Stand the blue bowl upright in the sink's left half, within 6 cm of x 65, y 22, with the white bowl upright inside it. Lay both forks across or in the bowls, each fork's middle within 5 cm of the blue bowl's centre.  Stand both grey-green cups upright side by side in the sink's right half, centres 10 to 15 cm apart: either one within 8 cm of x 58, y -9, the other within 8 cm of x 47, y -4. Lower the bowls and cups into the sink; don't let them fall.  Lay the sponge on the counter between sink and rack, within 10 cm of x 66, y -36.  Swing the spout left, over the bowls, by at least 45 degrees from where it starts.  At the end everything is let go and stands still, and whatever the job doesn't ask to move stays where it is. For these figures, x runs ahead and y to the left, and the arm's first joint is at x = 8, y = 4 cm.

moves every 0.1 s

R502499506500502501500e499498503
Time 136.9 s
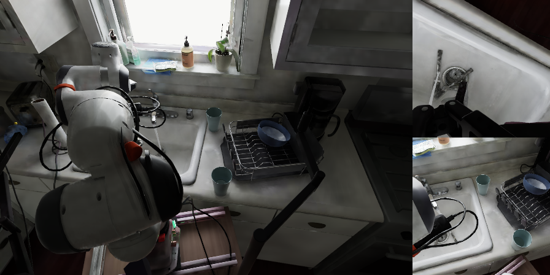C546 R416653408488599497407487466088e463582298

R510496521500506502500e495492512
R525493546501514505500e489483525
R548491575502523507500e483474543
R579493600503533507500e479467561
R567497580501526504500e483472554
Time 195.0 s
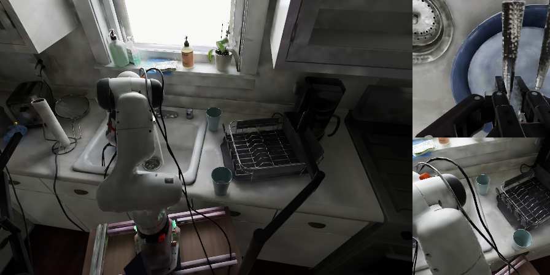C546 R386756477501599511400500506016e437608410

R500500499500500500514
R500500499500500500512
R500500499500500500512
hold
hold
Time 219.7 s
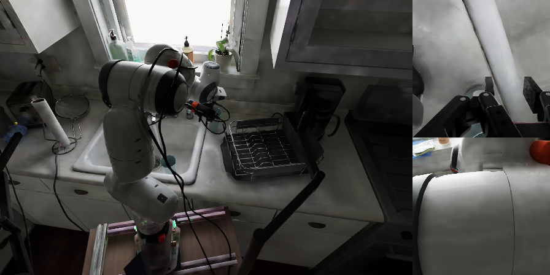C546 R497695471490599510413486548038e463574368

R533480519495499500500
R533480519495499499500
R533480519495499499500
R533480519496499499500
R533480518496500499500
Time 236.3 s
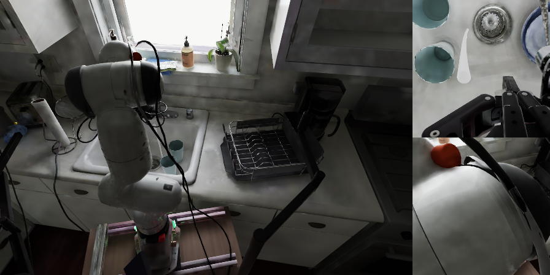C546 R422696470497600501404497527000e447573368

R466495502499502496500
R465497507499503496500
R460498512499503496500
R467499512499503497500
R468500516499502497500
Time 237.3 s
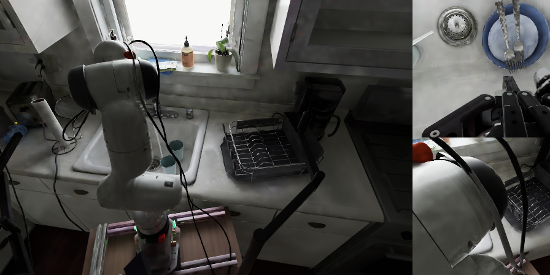C546 R397695476497600501404497527000e443577377

R489499513499503496500
R491499511500502496500
R493500510500502496500
R493500509500502496500
R493500509499503496500
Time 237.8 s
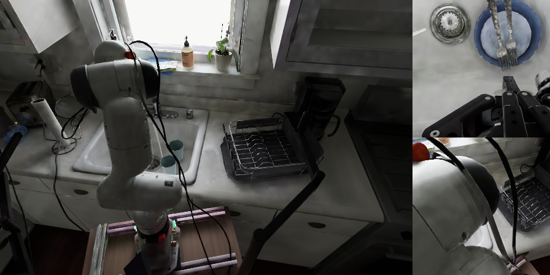C546 R394695479497600501404497527000e442579380

R493500509499503496500
R495500507500503496500
R498500506500502496500
R500500504500502496500
R501500503500502496500
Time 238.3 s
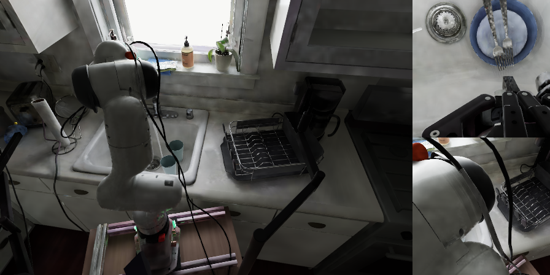C546 R392695480497600501404497527000e442580382

R502500502500502496500
R502500502500502496500
R502499502500502496500
R501499502500502497500
R501500502
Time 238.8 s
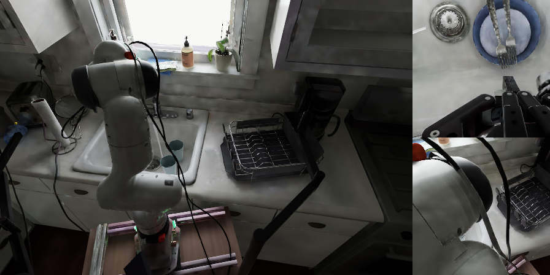C546 R392695480500600501404500528000e441580383

R502500502
R502500501
R502500500
hold
hold
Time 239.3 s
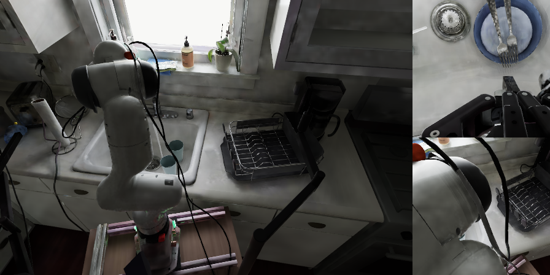C546 R392695481501600501404501529000e441580383

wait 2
R503487496501503499500
R506475493503506499500
R514455497506512497540
R522439500508516496540
R527441507508516495540
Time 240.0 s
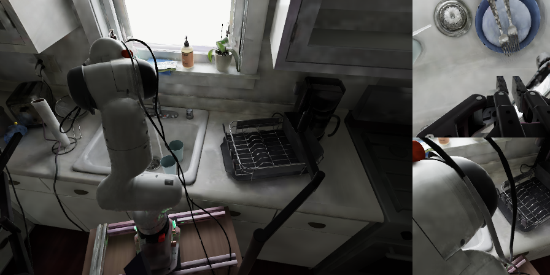C546 R395685482503600505408501540018e441578378

R527450513507515495540
R525463518506513496540
R523474522505512497540
R521479525505511497540
R520480526504510498536
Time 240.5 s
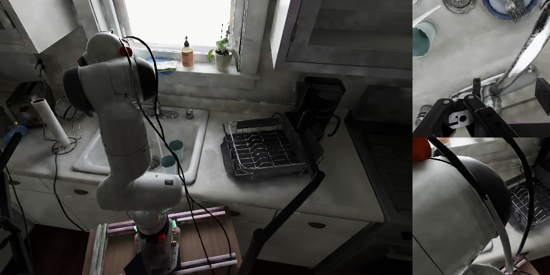C546 R404671490510599512416502554067e442576374

R518480528504510498526
R518481530504510498516
R517481531504510498506
R517482531504510498500
R517482532504510498500
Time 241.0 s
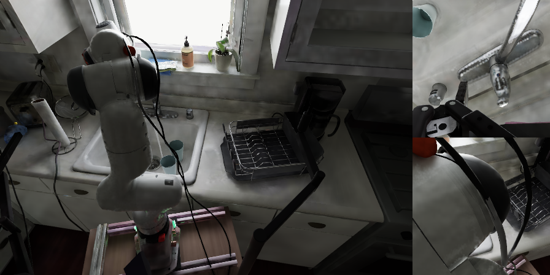C546 R412662500515597517423501564088e443577377

R517482532504510498500
R516482532504510498500
R516482532504510498500
R516482532504510498500
R516481533504510498500
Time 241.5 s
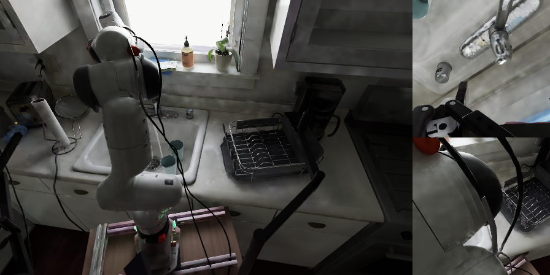C546 R420654510521596521432499574088e443580382

R516481533504510498500
R516482534504510498500
R515482534504510499500
R515483534504510499500
R516482534504510499500
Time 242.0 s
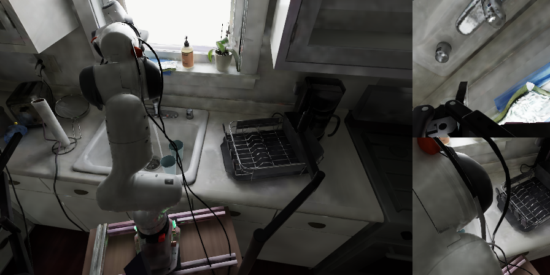C546 R427646520527594523442496582088e442584389

R516482535504510498500
R516482535504510498500
R516483536504510498500
R514485534504509499500
R513487532504508499500
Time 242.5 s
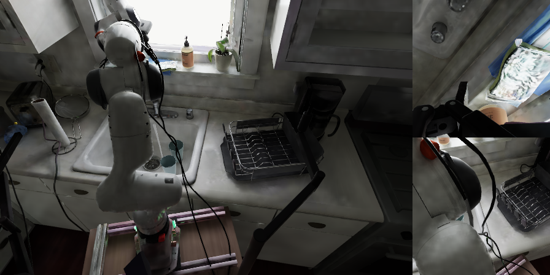C546 R434638530533591524453494588088e441591397

R508493524502505500500
R504498517
R500501511
R500502508
R500502505
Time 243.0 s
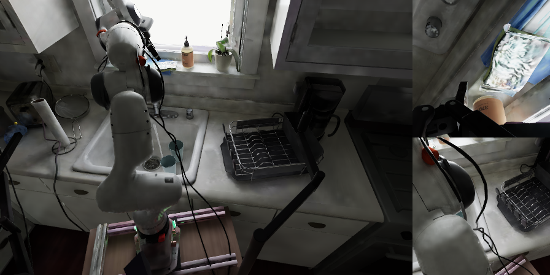C546 R436636534534591524456492590088e440597402

R500503504
R501503503
R501503502
hold
hold
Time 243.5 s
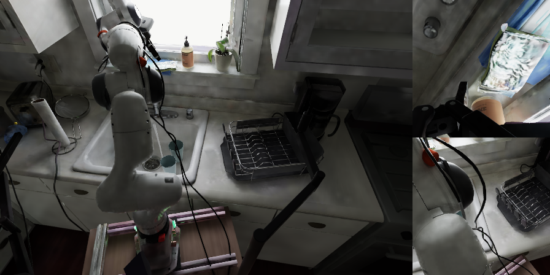C546 R436637536534591524457492590088e439599404

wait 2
R500508504501503504500
R499518510502507508500
R498528516503511513500
R497535521504514516500
R499538524505513515500
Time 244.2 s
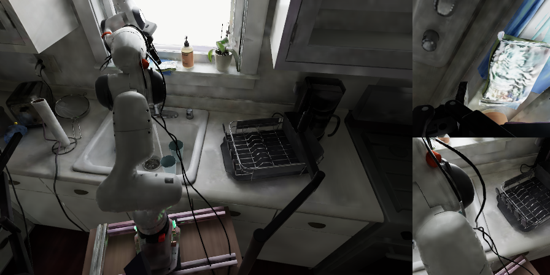C546 R436644538528593522465489593088e440602406

R500538525505511513500
R500535521505507510500
R500532517504505507500
R499526513503503506500
R499522510503503505500
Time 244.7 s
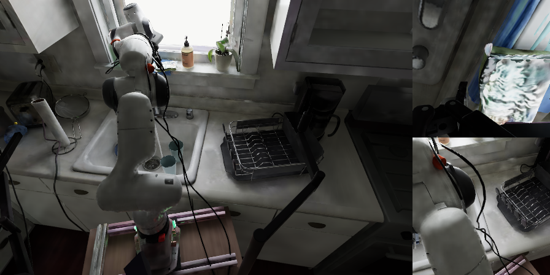C546 R438656544524594522471485595088e442607410

R498516507503503505500
R498512505503503504500
R497508503502502504500
R497506502502502504500
R497504501502502504500
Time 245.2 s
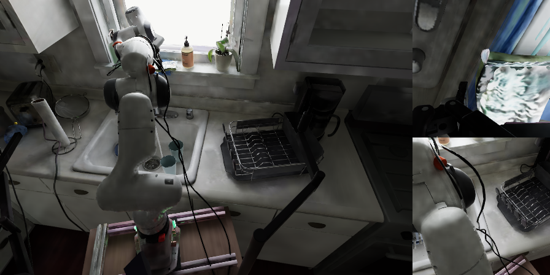C546 R438659545524594523471484595088e442608411

R497504501502502504500
R497504501502502504500
R497503501502502504500
R498503500502502503460
R499502498501502502460
R499500497500501501460
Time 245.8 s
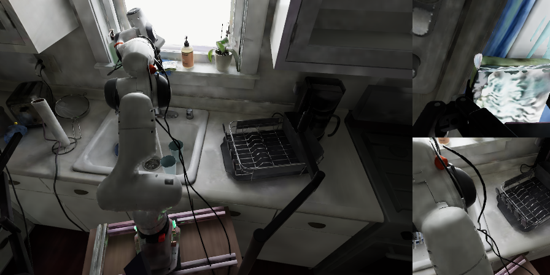C546 R438660547521594525474481595069e443608411

R499498495499500501460
R499502493498500500460
R500502495498500500460
R499501497499500500460
R499501498
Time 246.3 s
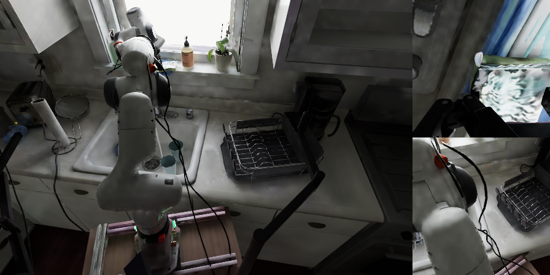C546 R438660545521595525474481595064e443606410

hold
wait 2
R500492497
R499483494
R498472486
R497462479
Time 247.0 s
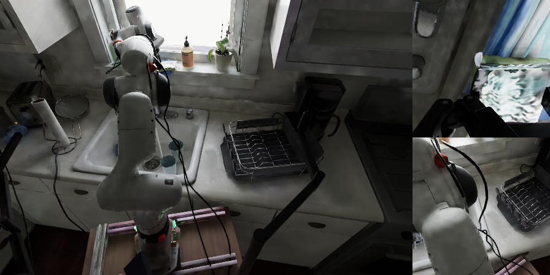C546 R437657544520595524474482595063e443605409

R498462477
R498466477
R500478483
R501488489
R502494495
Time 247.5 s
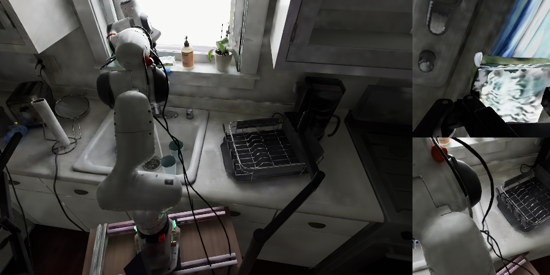C546 R436649537521595524473482595063e444597403

R503496499
R503495502
R503494503
R502493503
R501494503
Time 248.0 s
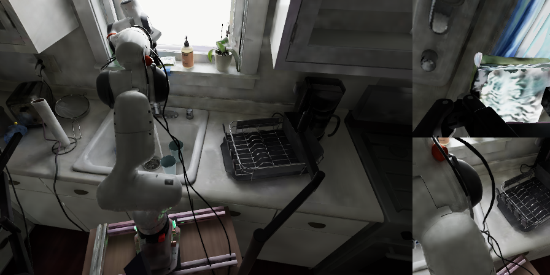C546 R436648537521595523474482595063e444596402

R500496503
R500498503
R500500503
R500501503
R500501503
R500501503
R500501503
R500501503
R500501503
R500501502
R499501502
R499501502
hold
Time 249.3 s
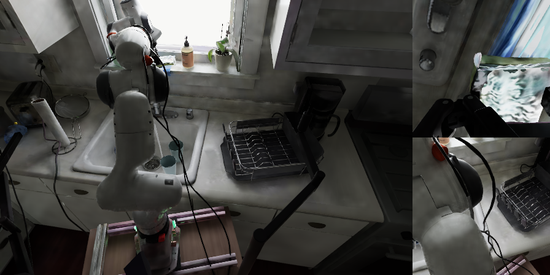C546 R436648537521595524474482595063e444596402

hold
hold
hold
hold
hold
hold
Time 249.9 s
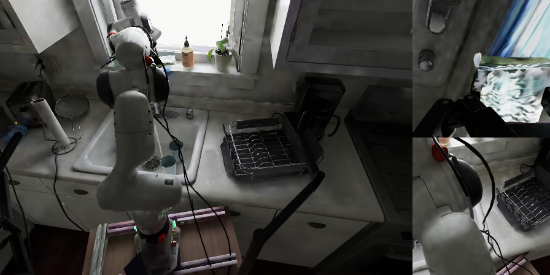C546 R436648537521595524474481595063e444596403

hold
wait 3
R507502490
R513504481498500500490
R521507469
R527509459497499500490
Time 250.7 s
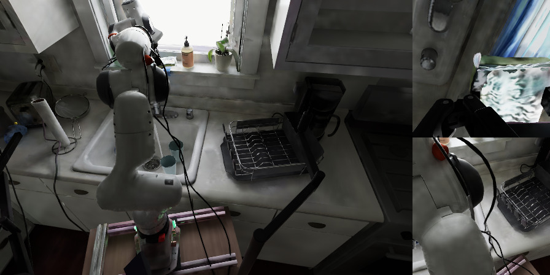C546 R439649536521595523475482595063e445595401

R532510450
R527507453498498499490
R528510451498498499490
R528513450497498499490
R531517449497498499490
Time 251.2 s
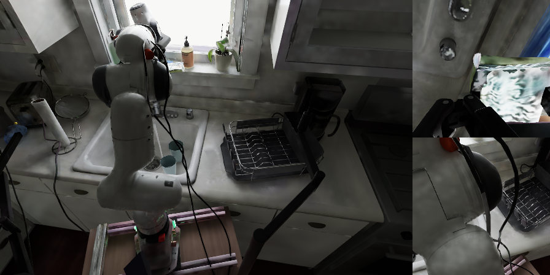C546 R450652526522595521476485596062e448586392

R526515455498498500490
R527517457498498500490
R528518458498497500490
R532521458498497500490
R526518464498497500490
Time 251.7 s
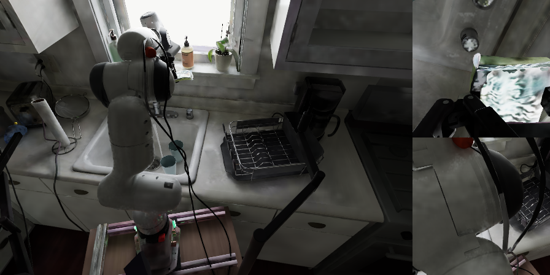C546 R461659516523596518476488596062e451581385

R527520466498497500490
R528521468498497500490
R531524469498497499490
R525520472499497500490
R526522475499497500490
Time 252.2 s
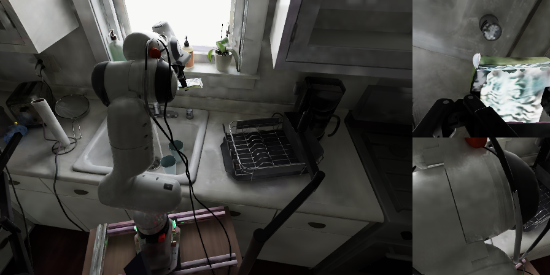C546 R473667510524596515476491597062e454579382

R527524477499497500490
R530527478498497500490
R524523481499497500490
R525525485499497500490
R526528488499497500490
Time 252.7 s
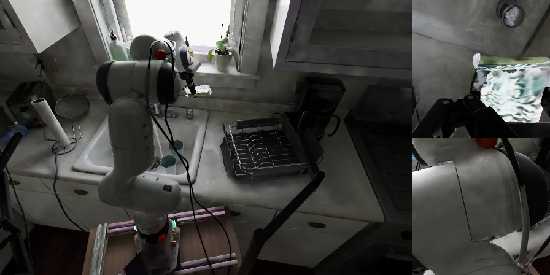C546 R485675505524596513476493597062e456580382

R529533490498497500490
R524529492498497500490
R526530494498497500490
R527530495498496500490
R530532496498496499490
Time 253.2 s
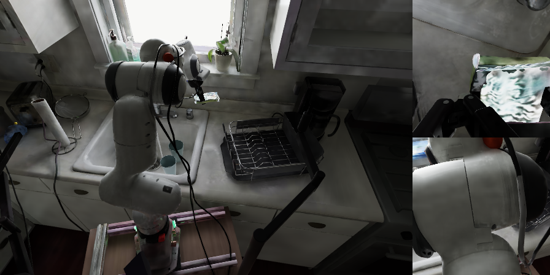C546 R496686504524596510476496597062e460582386

R525526497499497499490
R526527498499497499490
R528528499499497499490
R532530499498496499490
R528526500498497499490
